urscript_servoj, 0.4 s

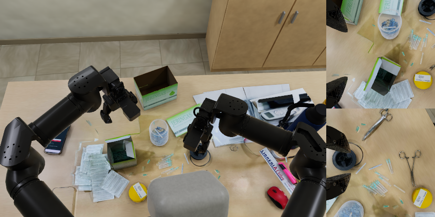R joints -82 -37 89 -97 1 -4 85, 408 -75 134, -16 9 -98, 44 90 1, 44. L joints -95 49 -91 -90 -1 -8 -90, 505 223 230, 0 0 -100, -64 77 0, 92. Camera 2 36 1196, 49 2 -87, 2 -100 -1
servoj([-1.4260, -0.6431, 1.5558, -1.6979, 0.0099, -0.0672, 1.4872]) # right
rq_move(133) # right
servoj([-1.6622, 0.8622, -1.5811, -1.5683, -0.0162, -0.1400, -1.5735]) # left
rq_move(0) # left

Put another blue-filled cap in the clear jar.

servoj([-1.4022, -0.5596, 1.6290, -1.6191, 0.1531, -0.3340, 1.4340]) # right
rq_move(134) # right
servoj([-1.7256, 0.8811, -1.6534, -1.5526, 0.0176, -0.1734, -1.5472]) # left
rq_move(1) # left
